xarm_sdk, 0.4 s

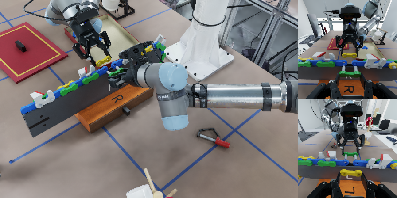R 497 -73 186, 0 82 -58, 100 0 0, 64. L 497 24 188, 2 -81 -59, -100 -3 0, 64. Camera 936 621 904, -47 -46 -75, -75 66 7
right.set_servo_cartesian([497.2, -73.4, 185.8, -180.0, -54.9, 90.0])
right.set_gripper_position(616)
left.set_servo_cartesian([497.1, 23.8, 188.5, -179.7, -53.9, -88.6])
left.set_gripper_position(617)

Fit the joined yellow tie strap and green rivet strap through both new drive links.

right.set_servo_cartesian([496.9, -72.6, 185.0, -180.0, -54.9, 90.0])
right.set_gripper_position(225)
left.set_servo_cartesian([497.0, 16.6, 188.5, -180.6, -53.9, -87.4])
left.set_gripper_position(231)
